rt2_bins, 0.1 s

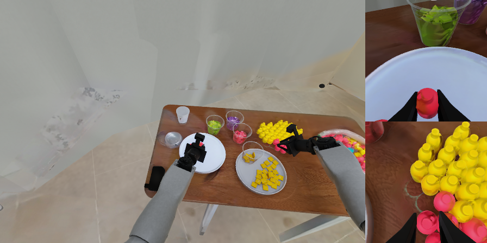R 668 -461 47, 56 41 -72, 58 -81 -1, 25. L 677 -52 33, 79 -43 -44, -48 -88 0, 22. Base. Camera 157 58 819, 66 -2 -75, -2 -100 0

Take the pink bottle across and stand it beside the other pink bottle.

0 128 128 128 128 128 128 249 124 121 126 128 129 126 132 128 128 128
